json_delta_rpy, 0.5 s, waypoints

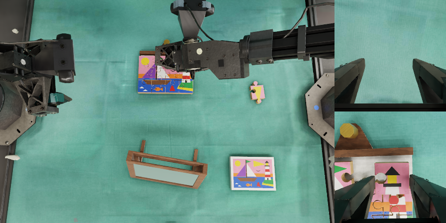R 134 -35 49, 39 2 -92, -3 -100 -3, 37. L 31 247 113, 4 -29 -96, -99 -16 1, 51. Camera -133 8 664, 19 1 -98, 1 -100 0

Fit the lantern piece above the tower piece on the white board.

{"right": {"position": {"x": -0.7, "y": -5.3, "z": -7.3}, "rotation": {"roll": -1.3, "pitch": 0.3, "yaw": 0.5}, "grip": 0.40}, "left": {"position": {"x": 0.0, "y": 0.1, "z": 0.7}, "rotation": {"roll": 0.1, "pitch": 0.0, "yaw": 0.0}}}
